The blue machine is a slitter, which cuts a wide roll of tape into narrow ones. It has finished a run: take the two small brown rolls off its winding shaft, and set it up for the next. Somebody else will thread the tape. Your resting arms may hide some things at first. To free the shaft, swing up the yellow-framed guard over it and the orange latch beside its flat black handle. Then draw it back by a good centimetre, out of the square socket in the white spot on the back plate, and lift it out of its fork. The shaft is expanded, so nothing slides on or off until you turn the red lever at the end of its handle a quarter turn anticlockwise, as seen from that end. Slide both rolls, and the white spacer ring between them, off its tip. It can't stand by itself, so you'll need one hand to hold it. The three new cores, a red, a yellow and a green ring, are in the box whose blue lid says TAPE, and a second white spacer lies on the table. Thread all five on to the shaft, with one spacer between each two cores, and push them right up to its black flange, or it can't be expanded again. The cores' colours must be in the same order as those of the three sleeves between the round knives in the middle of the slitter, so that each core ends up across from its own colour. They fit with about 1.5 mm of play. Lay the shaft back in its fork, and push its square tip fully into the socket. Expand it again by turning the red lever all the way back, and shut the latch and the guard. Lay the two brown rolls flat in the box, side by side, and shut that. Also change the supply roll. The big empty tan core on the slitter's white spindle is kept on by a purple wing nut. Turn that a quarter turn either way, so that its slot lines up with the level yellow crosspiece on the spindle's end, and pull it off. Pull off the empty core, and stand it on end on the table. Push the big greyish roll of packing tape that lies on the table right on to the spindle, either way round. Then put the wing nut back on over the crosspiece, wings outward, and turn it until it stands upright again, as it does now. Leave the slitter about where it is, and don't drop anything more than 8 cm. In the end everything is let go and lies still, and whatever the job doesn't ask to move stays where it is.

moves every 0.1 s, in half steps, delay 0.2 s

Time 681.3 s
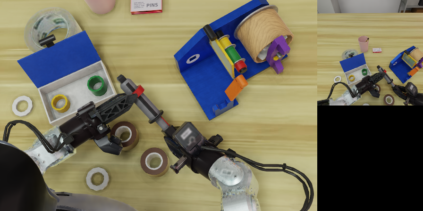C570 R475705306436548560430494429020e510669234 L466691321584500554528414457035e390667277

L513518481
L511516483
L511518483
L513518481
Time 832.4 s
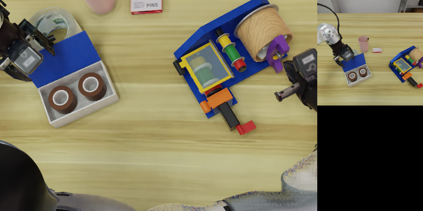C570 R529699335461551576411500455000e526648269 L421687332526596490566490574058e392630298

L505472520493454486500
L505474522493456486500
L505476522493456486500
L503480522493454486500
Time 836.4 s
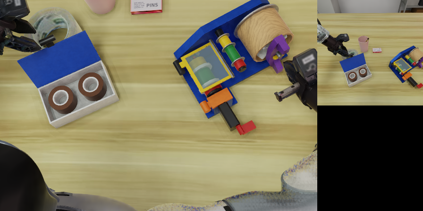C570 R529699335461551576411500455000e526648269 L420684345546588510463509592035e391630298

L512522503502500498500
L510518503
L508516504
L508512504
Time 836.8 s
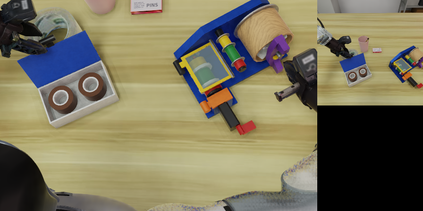C570 R529699335461551576411500455000e526648269 L422688346546588510462509592035e392632298

L506510502
L506508500
L506506498
L508502492
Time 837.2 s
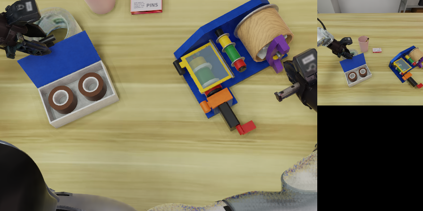C570 R529699335461551576411500455000e526648269 L423690346547588511462508592035e393633299

L509500486
L509496478502500502500
L513492473506500502500
L520490463508500504500
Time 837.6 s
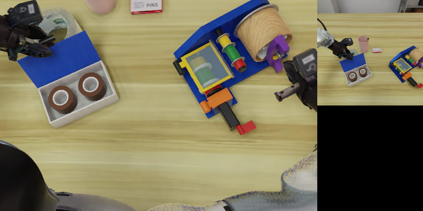C570 R529699335461551576411500455000e526648269 L424690345546588511462508592035e391633298

L528490453510502503500
L533494440512504505500
L537500434514504505500
L536510430514504505500
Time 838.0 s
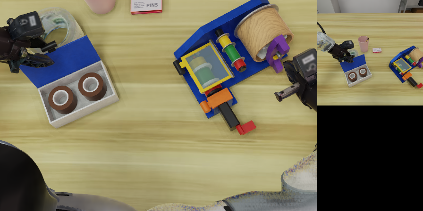C570 R529699335461551576411500455000e526648269 L425688339543588518460501592035e386630294

L536518430514504505500
L533526438514502505500
L529530444514502505500
L522534455512502505500
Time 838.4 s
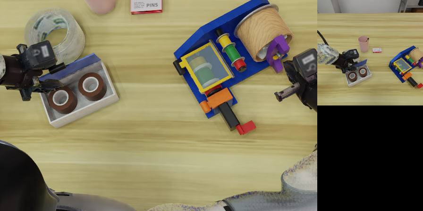C570 R529699335461551576411500455000e526648269 L430690329540588526461490592035e381629289

L518536461512502505500
L514546467512502505500
L512552469512502505500
L507552480514502507500
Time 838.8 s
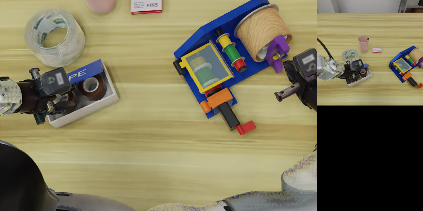C570 R529699335461551576411500455000e526648269 L433696322537586534461481590035e381633288

L503546490514502507500
L502540494512502505500
L500526496508502504500e502528496
L500522498506502504500
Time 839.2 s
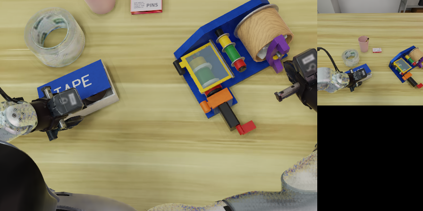C570 R529699335461551576411500455000e526648269 L435704319534585540462474589035e382639289

L500518500506504504500
L502516502506504502500
L502518498506502502500
L502520496
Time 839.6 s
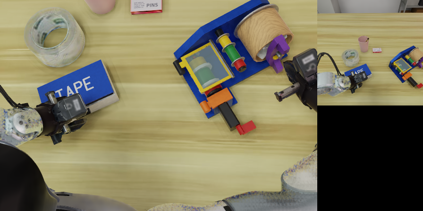C570 R529699335461551576411500455000e526648269 L434708320533584543463470588035e383643289

L502522494504502502500
L500518494
L500514494
L500512492
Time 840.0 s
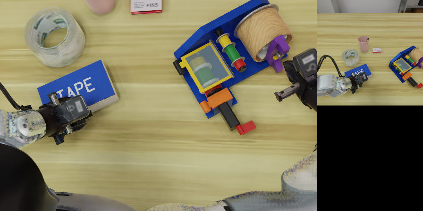C570 R529699335461551576411500455000e526648269 L435710320533583545462467587035e383645289

L499510488
L497510488
L497510486
L497510488
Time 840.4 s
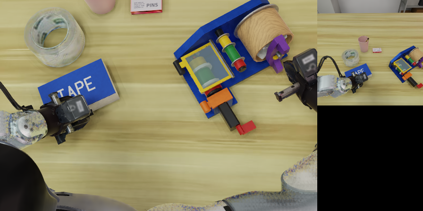C570 R529699335461551576411500455000e526648269 L435711321533582546462466586035e383645289

L497510488
L497510488
L497510488
L497510488
L497510488
L497510488
L497510488
L495502484
L493492482
L493484480
L497476482
